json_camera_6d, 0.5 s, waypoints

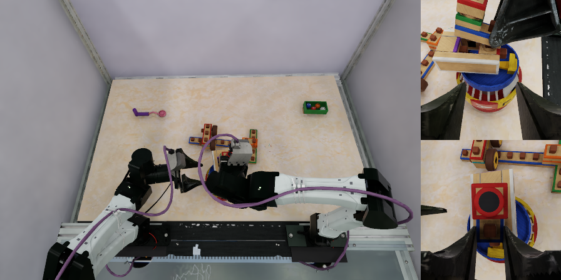R 49 94 834, -17 -47 86, 98 2 21, 31. L -33 110 847, 98 -11 16, 18 84 -51, 60. Camera 959, -4 -50 -87
{"right": {"position": [0.049, 0.094, 0.834], "rotation": [0.116, -0.882, -0.457, 0.978, 0.020, 0.209], "gripper": 0.031}, "left": {"position": [-0.033, 0.110, 0.847], "rotation": [0.075, -0.531, -0.844, 0.178, 0.840, -0.513], "gripper": 0.060}}

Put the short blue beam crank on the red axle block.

{"right": {"position": [0.057, 0.104, 0.841], "rotation": [-0.016, -0.938, -0.347, 0.997, -0.043, 0.072], "gripper": 0.018}, "left": {"position": [-0.033, 0.109, 0.847], "rotation": [0.075, -0.528, -0.846, 0.181, 0.842, -0.509], "gripper": 0.060}}
